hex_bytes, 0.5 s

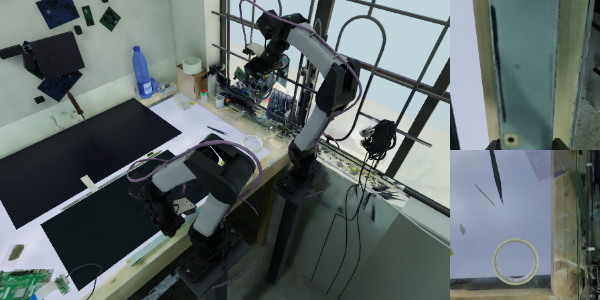R 118 542 964, -32 89 33, 70 -1 71, 90. L -172 826 501, 0 100 0, 71 0 -71, 22. Camera 856, 0 69 73, 100 0 0

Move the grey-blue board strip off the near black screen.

8008008008008008000007F880585380680580A905
